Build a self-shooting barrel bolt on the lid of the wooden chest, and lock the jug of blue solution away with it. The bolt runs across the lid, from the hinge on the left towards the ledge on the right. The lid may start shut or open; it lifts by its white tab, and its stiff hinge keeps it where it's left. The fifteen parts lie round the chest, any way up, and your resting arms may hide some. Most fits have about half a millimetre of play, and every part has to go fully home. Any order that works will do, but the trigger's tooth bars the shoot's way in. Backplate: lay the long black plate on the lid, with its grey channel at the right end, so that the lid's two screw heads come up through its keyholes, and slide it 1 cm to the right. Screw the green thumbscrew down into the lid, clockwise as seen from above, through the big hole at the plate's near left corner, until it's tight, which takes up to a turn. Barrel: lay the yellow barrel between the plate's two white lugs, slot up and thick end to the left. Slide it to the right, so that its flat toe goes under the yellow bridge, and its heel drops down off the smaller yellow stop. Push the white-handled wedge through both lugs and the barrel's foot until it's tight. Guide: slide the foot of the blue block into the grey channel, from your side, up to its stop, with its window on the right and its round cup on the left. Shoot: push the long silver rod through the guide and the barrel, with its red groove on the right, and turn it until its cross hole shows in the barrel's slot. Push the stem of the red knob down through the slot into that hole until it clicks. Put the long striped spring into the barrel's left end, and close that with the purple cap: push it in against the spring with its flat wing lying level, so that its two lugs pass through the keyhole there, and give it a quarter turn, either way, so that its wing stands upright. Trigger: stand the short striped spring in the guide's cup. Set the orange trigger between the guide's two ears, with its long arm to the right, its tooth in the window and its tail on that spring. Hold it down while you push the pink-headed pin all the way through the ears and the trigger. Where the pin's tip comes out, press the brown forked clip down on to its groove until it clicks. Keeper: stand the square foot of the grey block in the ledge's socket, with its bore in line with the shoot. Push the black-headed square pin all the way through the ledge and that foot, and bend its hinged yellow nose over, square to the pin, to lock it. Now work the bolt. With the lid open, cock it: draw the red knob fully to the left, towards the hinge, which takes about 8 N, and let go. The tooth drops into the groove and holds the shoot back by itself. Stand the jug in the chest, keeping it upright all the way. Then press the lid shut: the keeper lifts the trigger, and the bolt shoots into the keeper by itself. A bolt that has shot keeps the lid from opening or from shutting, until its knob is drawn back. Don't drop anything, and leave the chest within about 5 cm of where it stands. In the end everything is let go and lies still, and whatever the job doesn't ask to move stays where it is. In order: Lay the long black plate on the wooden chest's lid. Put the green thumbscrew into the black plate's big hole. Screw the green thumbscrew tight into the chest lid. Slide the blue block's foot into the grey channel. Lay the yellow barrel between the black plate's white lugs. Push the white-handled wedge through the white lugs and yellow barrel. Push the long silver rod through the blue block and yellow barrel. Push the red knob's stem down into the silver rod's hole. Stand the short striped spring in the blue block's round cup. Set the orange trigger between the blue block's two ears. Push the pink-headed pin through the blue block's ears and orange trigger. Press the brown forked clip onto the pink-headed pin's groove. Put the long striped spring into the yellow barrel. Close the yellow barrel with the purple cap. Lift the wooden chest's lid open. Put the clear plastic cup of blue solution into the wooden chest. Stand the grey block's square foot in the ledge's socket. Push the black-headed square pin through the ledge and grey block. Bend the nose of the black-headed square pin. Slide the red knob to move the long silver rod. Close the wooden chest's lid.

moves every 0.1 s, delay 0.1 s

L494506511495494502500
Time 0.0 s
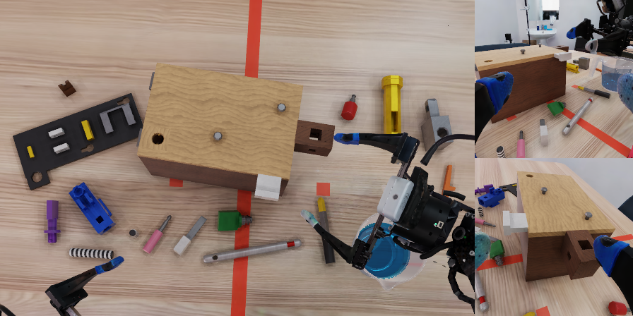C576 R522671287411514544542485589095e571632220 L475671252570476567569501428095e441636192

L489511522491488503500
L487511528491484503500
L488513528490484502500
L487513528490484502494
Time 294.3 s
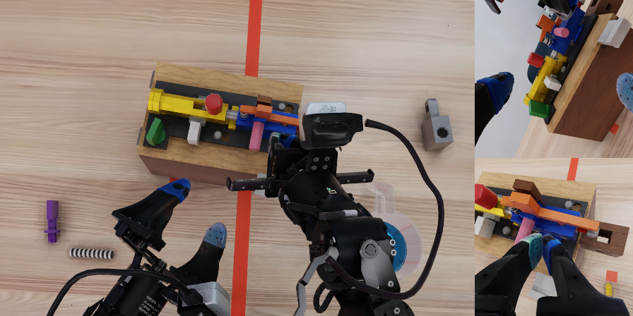C576 R510666297469561573594532513000e545644210 L491664277555515582537584461094e432633196

R500515492499498505500e509497492
R501511495499500503500e509498496
R500508499
R496508501499499501500
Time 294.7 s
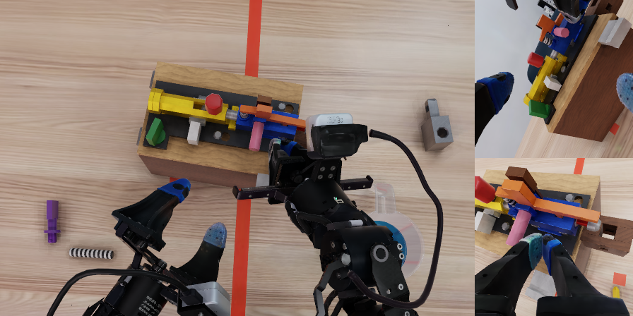C576 R510670296466559573592536514000e546643208 L491664277555515582537584461094e432633196

R496507503
R495506504
R495503504501500502500
R495501502
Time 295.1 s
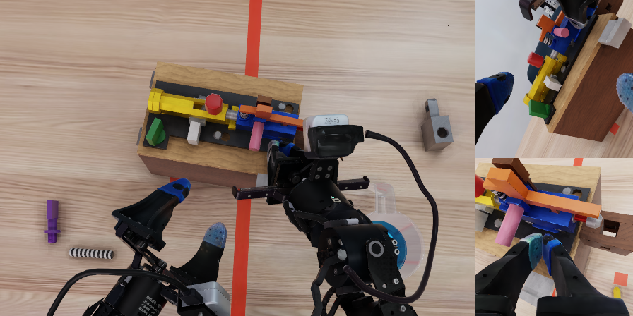C576 R510672297465559572592537514000e546643208 L491664277555515582537584461094e432633196

R497501500
R497500500
R498500500
hold
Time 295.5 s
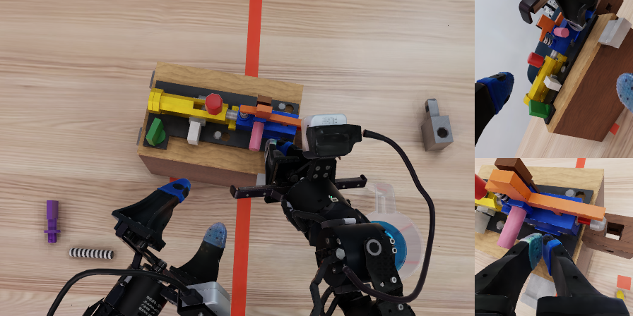C576 R509672297464559573592538514000e546643208 L491664277555515582537584461094e432633196

hold
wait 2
R499500502
R498500503499499500500
R499499505
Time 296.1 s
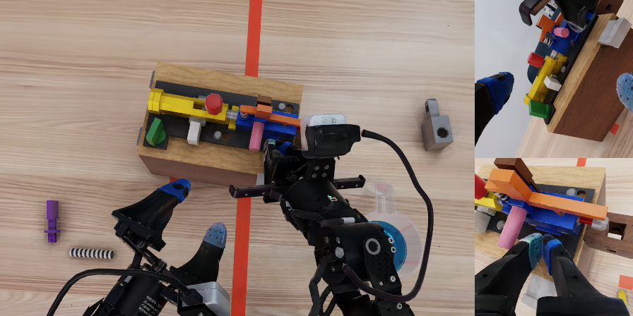C576 R509673297464559572591538514000e546644209 L491664277555515582537584461094e432633196

R500497506
R501498506
R501498506
R502497506
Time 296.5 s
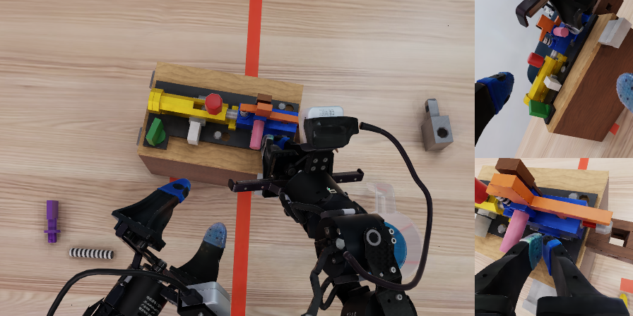C576 R508673298462560570591539515000e545644211 L491664277555515582537584461094e432633196

R502496507
R502496507
R503495506503501499500e505499504
R500500500500500500500
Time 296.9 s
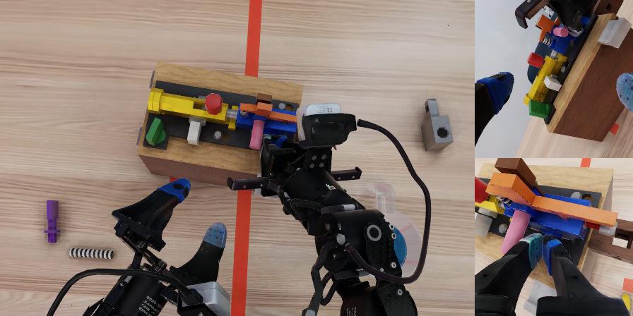C576 R507673299461561569590540515000e546644212 L491664277555515582537584461094e432633196

R500500500
hold
R502499502
R502499502
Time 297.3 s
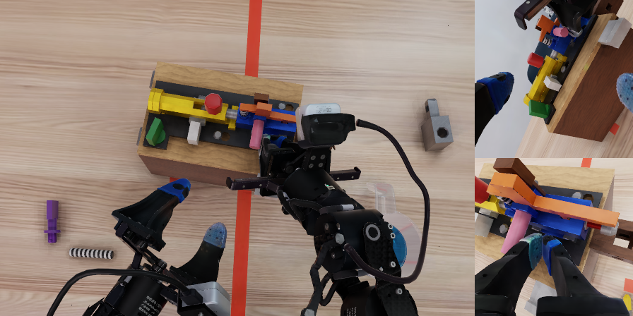C576 R507673299461561569590540515000e547643211 L491664277555515582537584461094e431633196

R502499502
R508493494 L491509498493500504500
R514487486 L483517496487501508500
R524488481498500496500 L478517496486501510500
R533496479494499492500 L479517494486501510500
R526498487496500494500 L486510496491501506500
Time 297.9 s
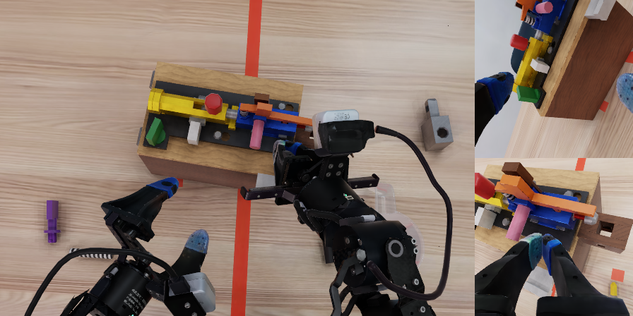C576 R515668294464564568592536515000e552642208 L484670276552536577526579445094e427630197

R528499490496500493514 L488509497492501505493
R532500487494498490508 L486511497491501507493
R537499488495498488500 L485509499491500507500
R536499488495498489517 L484510499490500507491
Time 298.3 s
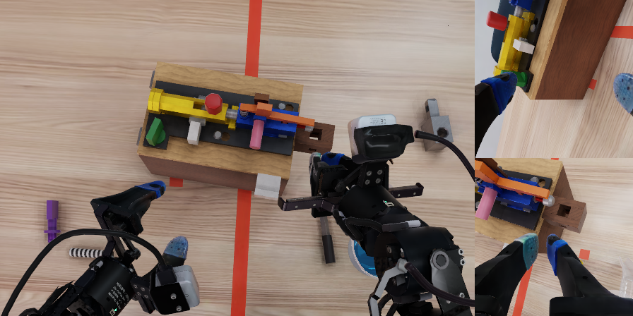C576 R527667290471571564595526514006e559639207 L479675275549550571519574435088e424628199

R537500487494498489519 L483511498489501508491
R531500489495499490510 L485508499492501507495
R531499489495499490519 L485507500492500506490
R533498487494498489519 L483511497489500508491
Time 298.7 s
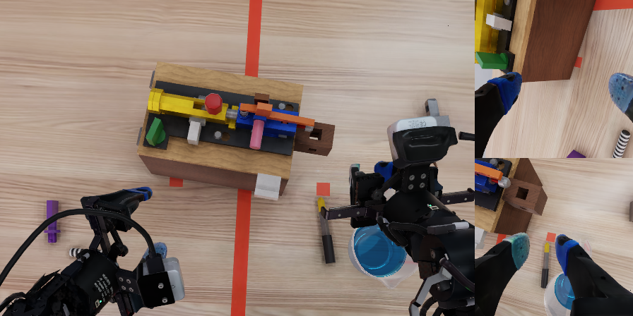C576 R539666286480578559598515514033e567634205 L473679274545565562512564424076e421626201

R531498489495498490510 L484509499492500507495
R531499489494498490508 L486507500493500506490
R534499487493499489507 L484509498491500507491
R535498488494499488500 L484507499491500507495
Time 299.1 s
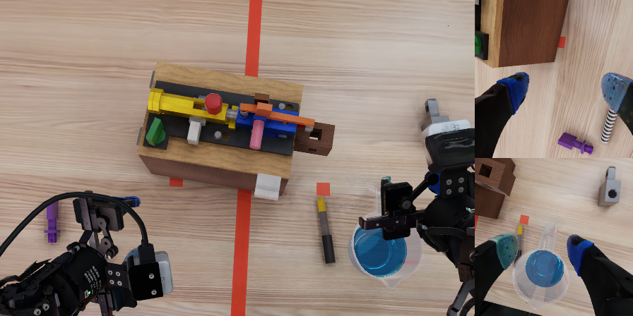C576 R552665282490585553599502515049e572629204 L467683272538576552506554416063e420626203

R520499491496499493500 L481508498489500508490
R506501495497499497500 L478510497488500509490
R500502496 L476511497487500510486e489494520
R500501497 L476511497487500510490e488493523
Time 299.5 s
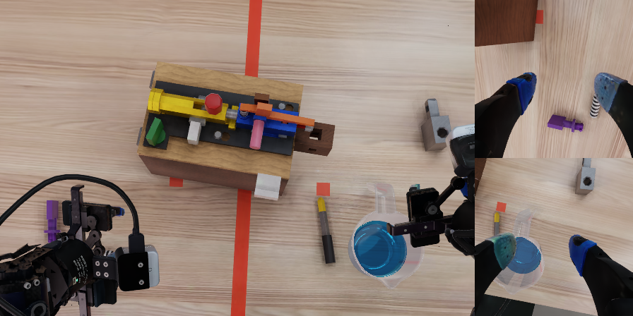C576 R557664281495587550599497515049e575626204 L460688270528589537501538408050e418625207

R500501497e505495500 L475510497486502511487
R500501498e505494500 L475510497486501511492
L478508498488500509494
L479506500491501509500
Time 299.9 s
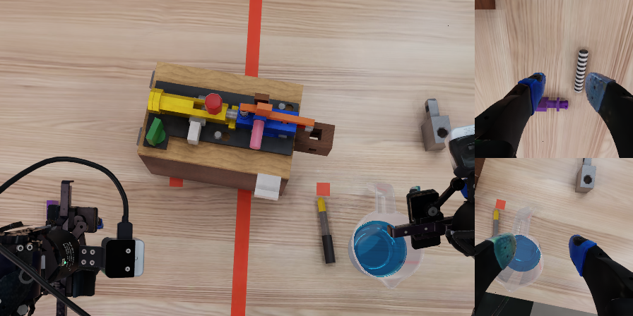C576 R557664280495587549599496516049e576625204 L451693266516597517496517402037e414623216

L481504502493501508500
L489502502496500504500
L490501502497500504500
L490503499496500504500e496492513
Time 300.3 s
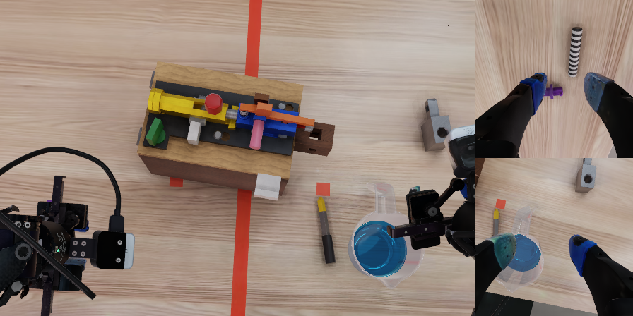C576 R557664280495587549599496516049e576625204 L446694266508599509494509401036e412620223

L490503499496501504500
L489501502496501504500
L490501501496500503500
L490502500496500504500
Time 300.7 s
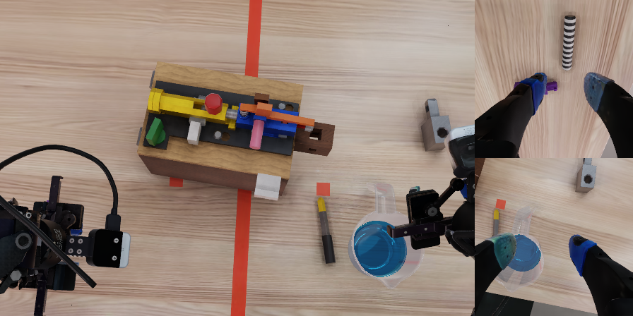C576 R557664280495587549599496516049e576625204 L444696265505600502493502400036e412618227

L491501501497500503500
L496500501
L497499502
hold
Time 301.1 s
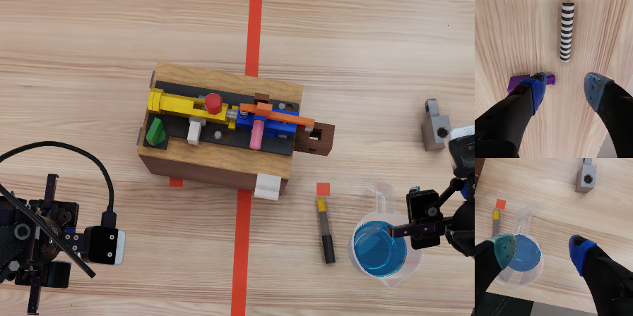C576 R557664280495587549599496516049e577625204 L441696265502600500493500400036e411617229

hold
L498500499
hold
hold
hold
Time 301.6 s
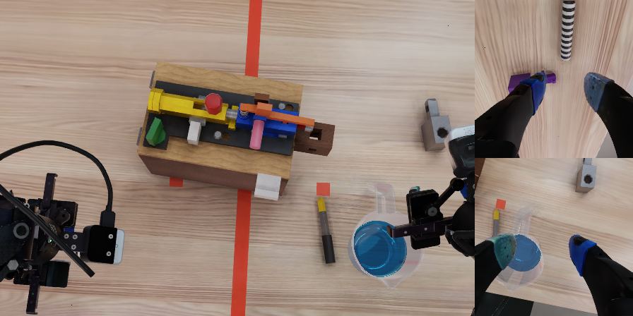C576 R557664280495587549599496516049e577625204 L441696265501600500493500400036e412617229

hold
L500508499
L501516498
L503520498500500500493
L505521498500500499493
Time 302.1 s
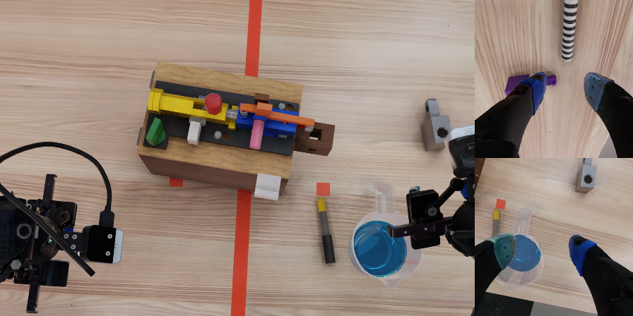C576 R557664280495587549599496516049e577625204 L440700266501600500494500400033e413618230

L504521496e506505511
L504521496e506504512
L502510502
L503502507
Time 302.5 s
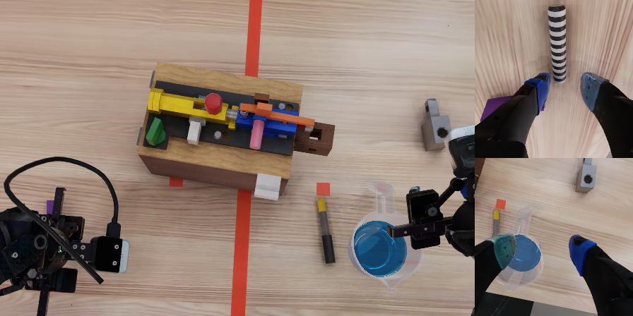C576 R557664280495587549599496516049e577625204 L440707264501600499494499400029e414620232

L503500502500500500471
L503500501500500500471
L503500501501501499485
L503500501501501499490
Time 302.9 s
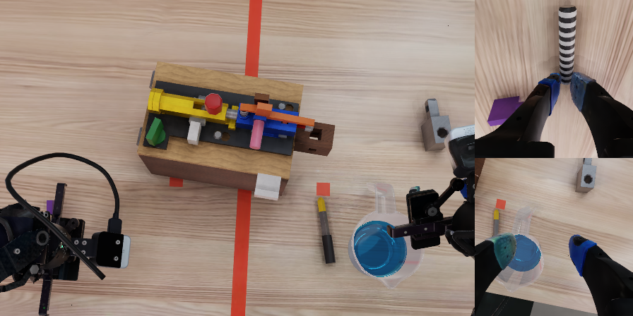C576 R557664280495587549599496516049e577625204 L441707264501600499494499400011e415620233

L501501500500500500490
L501501500500500500490
L502492501
L502484502
L500479503
L496479504
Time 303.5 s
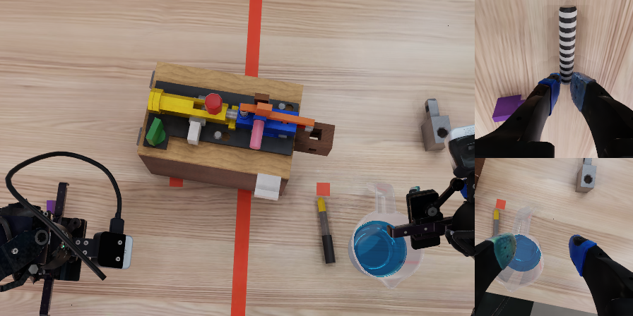C576 R557664280495587549599496516049e577625204 L442703264501600499493499400011e414619233

L497487503
L497495502
L498498501
L498498501
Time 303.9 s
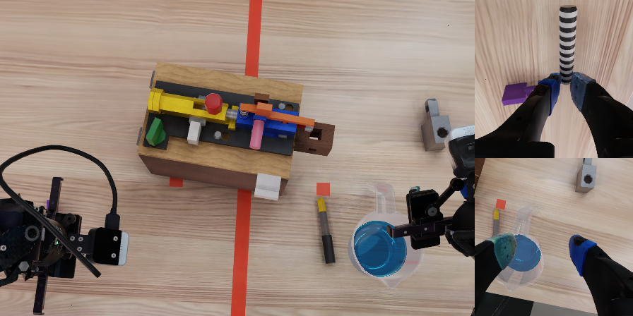C576 R557664280495587549599496516049e577625204 L441700265501600499494499400011e412617232

L499498501
L499499501
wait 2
L502493514509501500490
L505486528516502499490
L505489520511501499490
L504489520512501500490
L507486528517502499490
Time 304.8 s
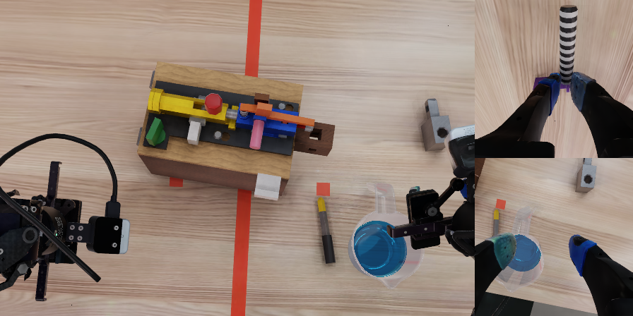C576 R557664280495587549599496516049e577625204 L443695274502598518492518402011e411615232

L505490518511502499490
L505490518510502499490
L507486527515502499490
L506489520511501499490
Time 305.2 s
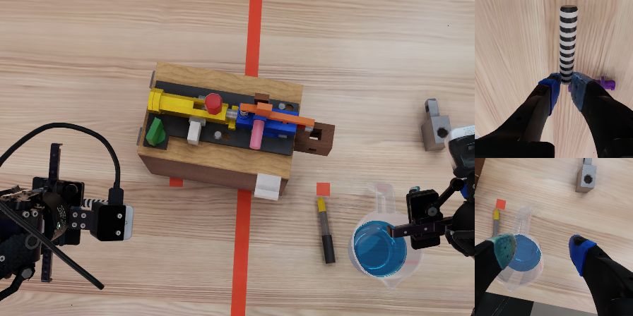C576 R557664280495587549599496516049e577625204 L445690284504593537490537408011e411615232

L506489519511502499490
L506485527516502499490
L508481532519503498490
L510481532519503497490
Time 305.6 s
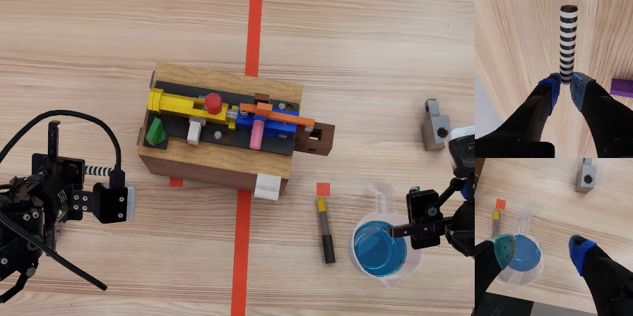C576 R557664280495587549599496516049e577625204 L447684295506583555488556418011e411615232

L509481531519503498490
L509480530519502499490
L511480529518502498490
L513480528518503498490
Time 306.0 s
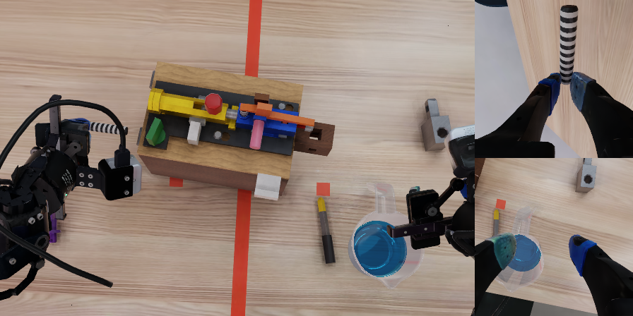C576 R557664280495587549599496516049e577625204 L451675307511565575487576436011e412617233

L511487518512502499490
L510495508505501499490
L509497504503501499490
L508497504503501499490
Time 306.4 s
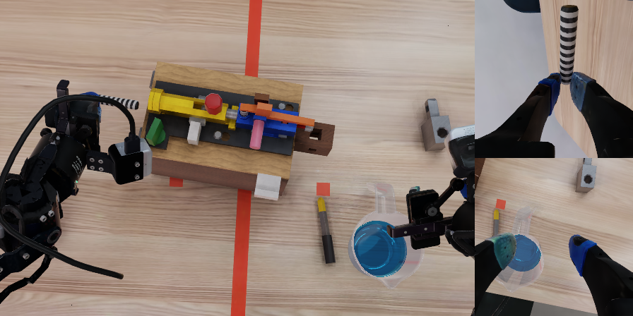C576 R557664280495587549599496516049e577625204 L454672312514555582487583446011e414619234

L507497504503501499490
L505499502
L504500501
L502501500
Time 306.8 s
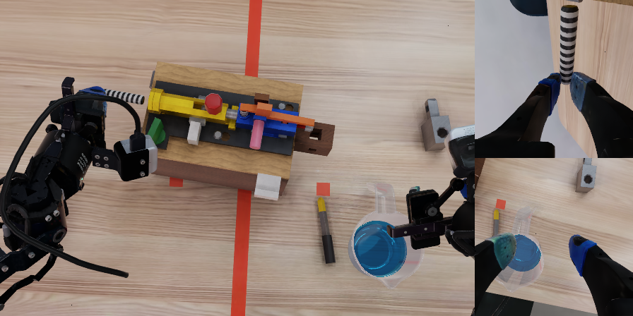C576 R557664280495587549599496516049e577625204 L456671313515553583487585448011e415620235

L502501500
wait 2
L503501498500499500490
L505502496499499499490
L507502495
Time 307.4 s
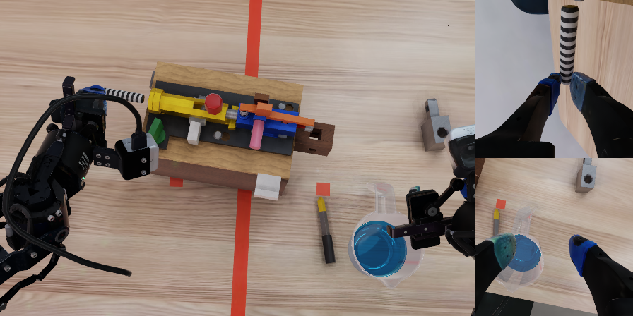C576 R557664280495587549599496516049e577625204 L456670313513553584488585449010e415620235

L507502496
L506502497
L506502497
L507501497
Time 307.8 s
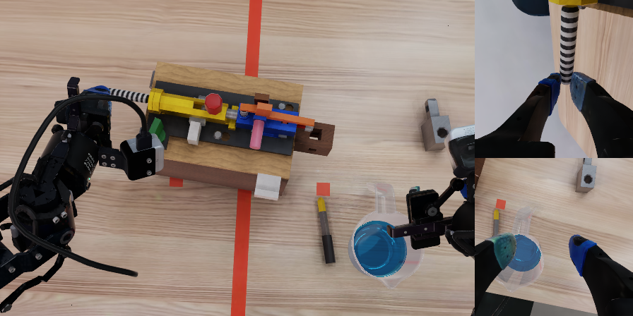C576 R557664280495587549599496516049e577625204 L458670313513552584489585449010e416621235

L508501497
L509501498
L511500498
L511500497
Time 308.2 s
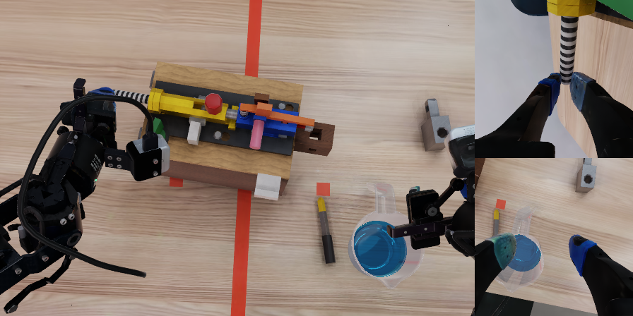C576 R557664280495587549599496516049e577625204 L459670312512553584489585448010e416622236

L511500497
L511500498
L511500498
L511500498
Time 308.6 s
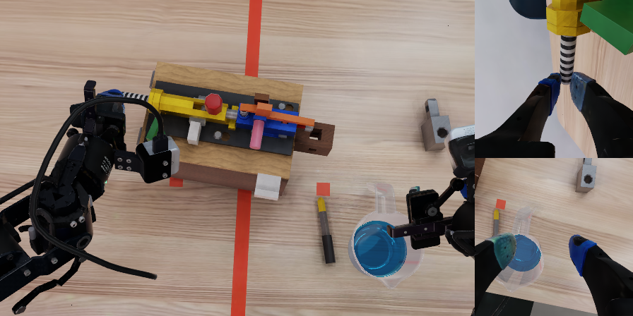C576 R557664280495587549599496516049e577625204 L462671312512553584489584448010e418623236

L511500498
L511500498
L510500498
L510500498
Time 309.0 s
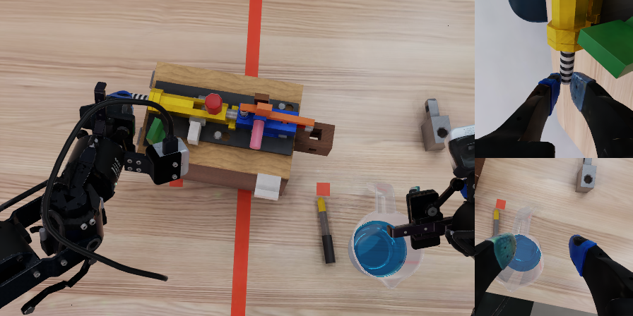C576 R557664280495587549599496516049e577625204 L464671311511553584489585448010e419624237

L513500497
L512500497
L510500497
L510500497500503498490
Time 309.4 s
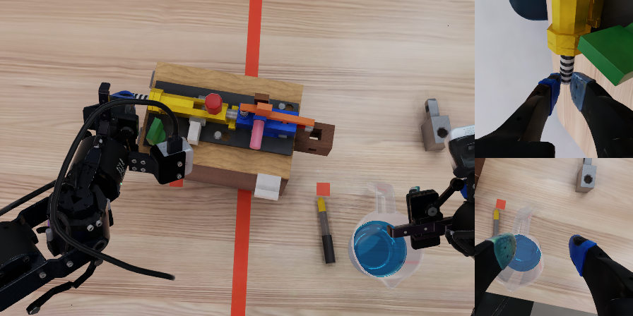C576 R557664280495587549599496516049e577625204 L464671311510553584489585448010e419625237

L510500497500503498490
L510500497499503498490
L510500497499503498490
L509500498
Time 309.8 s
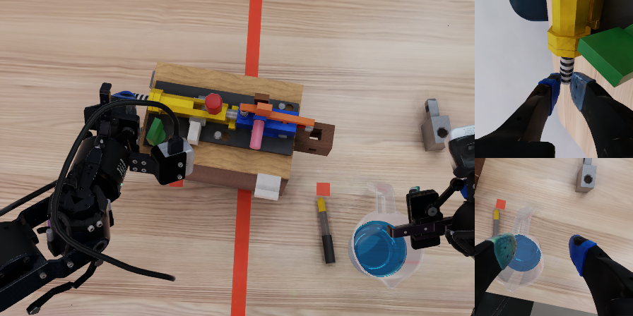C576 R557664280495587549599496516049e577625204 L466671311512553584489585448011e419625237

L502500499
hold
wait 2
L501500500500500500514
L501500500500500500508
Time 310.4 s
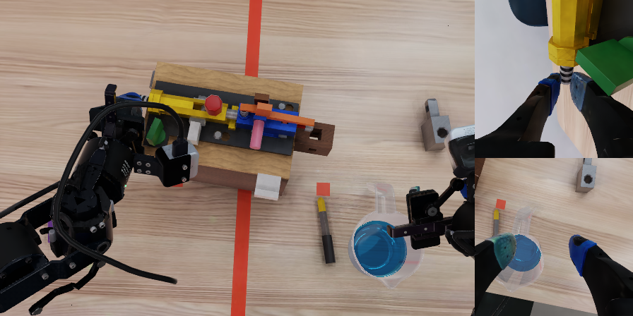C576 R557664280495587549599496516049e577625204 L467671311514553584489585448013e419625237

L497495490500499501505
L489490481500498502500
L489496477497502503500
L487505479494504506500
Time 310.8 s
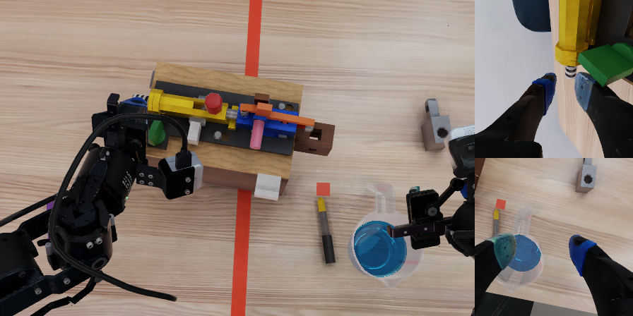C576 R557664280495587549599496516049e577625204 L469667305517553583488585449019e417622235

L483513485492508509500
L482517489491511511500
L476518493491511512500
L475515495491511511500
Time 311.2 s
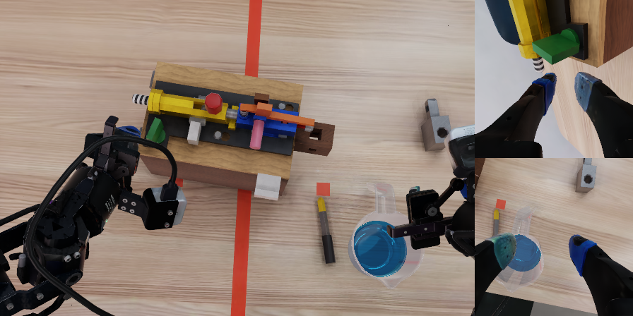C576 R557664280495587549599496516049e577625204 L466673298524566571469575441019e413617233

L472513496492511511500
L472512497492511511500
L471512496491511512505
L472510497492511511505
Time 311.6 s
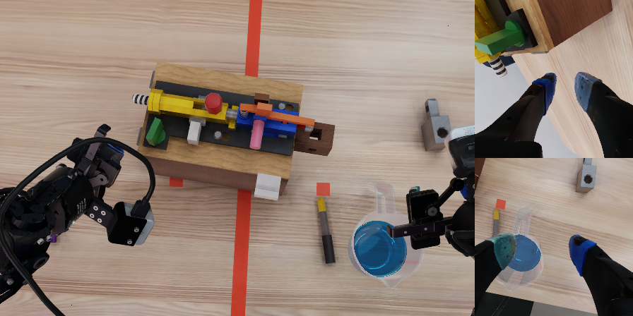C576 R557664280495587549599496516049e577625204 L459680293528579554448560439020e410612233

L472509497492511510506e497495498
L472510496492511511500e498497499
L474511496492510511505
L476513492490511511500
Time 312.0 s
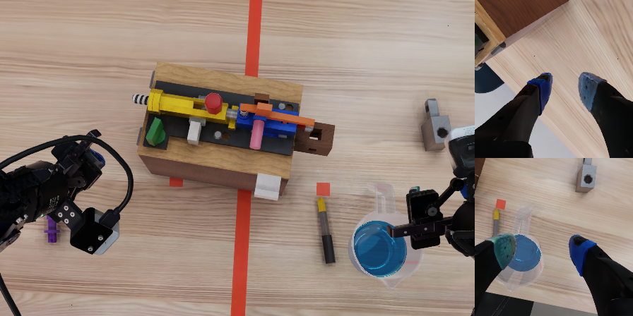C576 R557664280495587549599496516049e577625204 L451685289526590536430543444027e410610234

L477508497492511510505
L477508497492511510500
L478509496492511510500
L478508497492511511500e504506505
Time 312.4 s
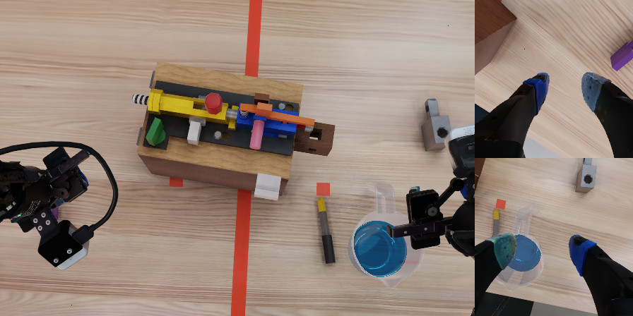C576 R557664280495587549599496516049e577625204 L443690284519596518415526453032e410609236

L486504501496506507500e503508501
L490504501497504505500
L487509492493506506500
L486508495494506507500
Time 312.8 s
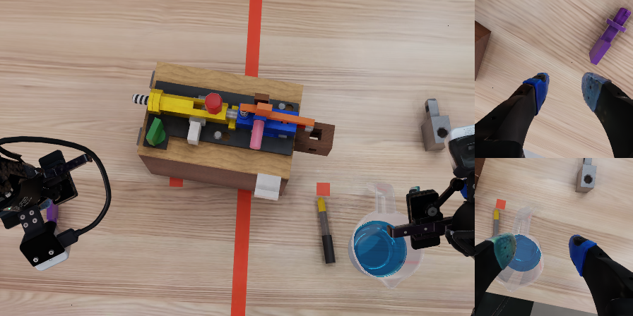C576 R557664280495587549599496516049e577625204 L439692281512599506409513461032e411611238

L490502503499504505500
L493501504499503503500
L491502502498503504500
L490502501498504505500
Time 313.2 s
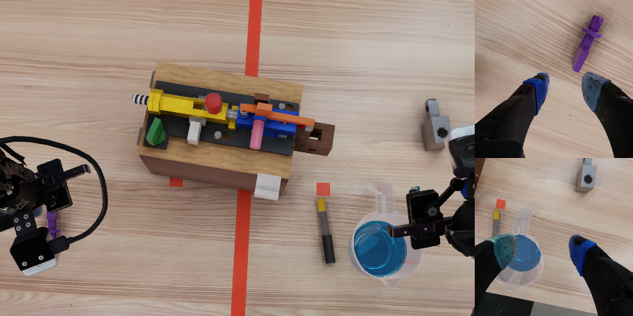C576 R557664280495587549599496516049e577625204 L436694280507600500406506467032e412611240

L491502501498504504500
L491502502498504504500e503505502
L492502503499503504500e503505501
L496502503
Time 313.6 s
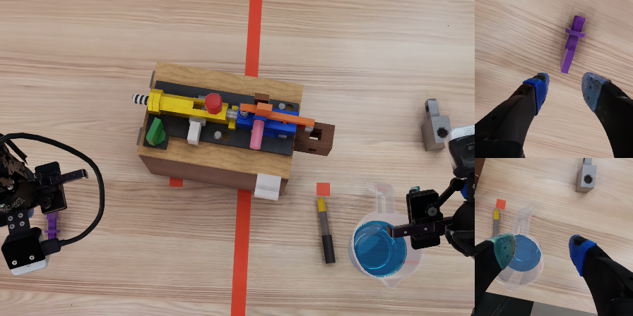C576 R557664280495587549599496516049e577625204 L434694280502600496404501473032e413612241

L497502500
L497501501
L497501501
L497501501
L497501501
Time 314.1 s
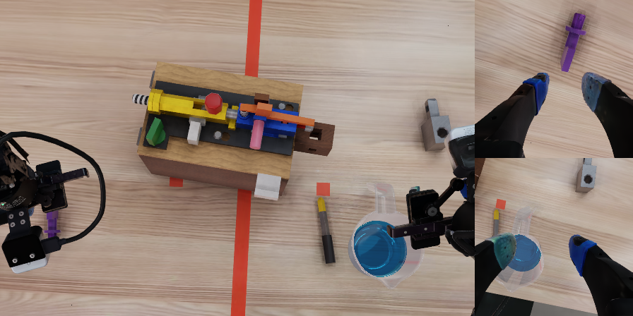C576 R557664280495587549599496516049e577625204 L434694280501600496404500473032e413612241

L498501501
hold
hold
hold
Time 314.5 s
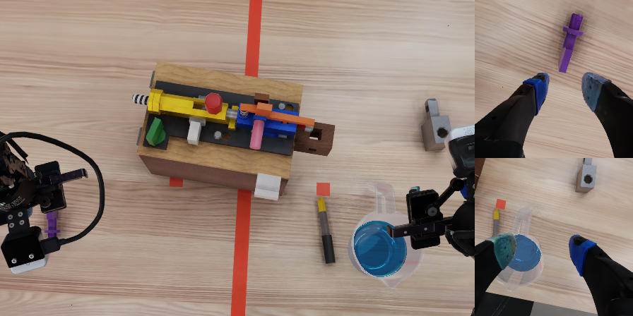C576 R557664280495587549599496516049e577625204 L433694280501600496404500473032e414613241

hold
L500508500
L500516499
L501520498
L502520498499499499500
L502520498
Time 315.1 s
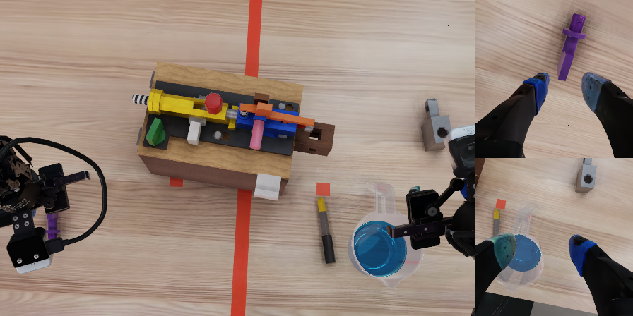C576 R557664280495587549599496516049e577625204 L433701280501600497404500472032e416616242

L502520497
L503512497
L502505497
L501501499499500500468
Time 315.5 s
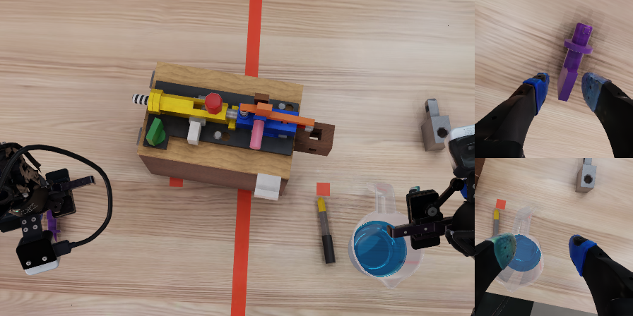C576 R557664280495587549599496516049e577625204 L433706280501600496404500472032e418619243

L500501500499500500468
L501500500500500500482
L500500500500500500493
L500500500500500500493
